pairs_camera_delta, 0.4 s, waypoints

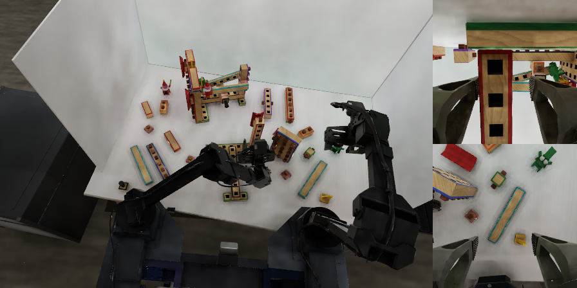R 402 17 858, 0 35 94, 98 16 -7, 66. L 152 -12 1095, -8 -69 72, -100 6 -5, 55. Camera 996, 1 -50 -87

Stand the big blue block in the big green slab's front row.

R: position x=-44 y=-33 z=+34 rotation rx=+2.3 ry=-15.8 rz=-23.7 grip=+1 | L: position x=+10 y=+37 z=-122 rotation rx=-13.1 ry=+12.0 rz=+9.8 grip=+1
